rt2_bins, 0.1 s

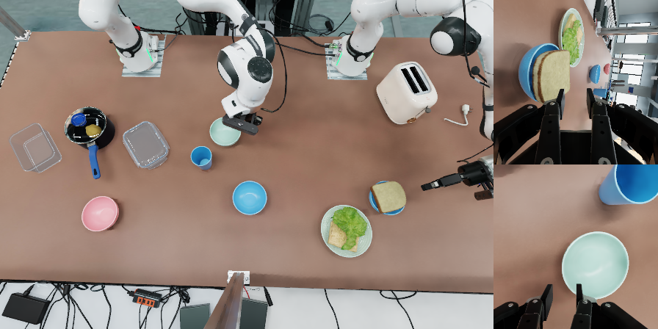R 409 0 159, -5 -17 -98, -27 -95 18, 31. L 649 676 161, 24 -88 -40, 11 -39 91, 32. Camera 868 35 1036, -32 -1 -95, -2 100 0

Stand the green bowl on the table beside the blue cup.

0 128 128 128 128 128 128 167 128 128 128 128 128 128 164
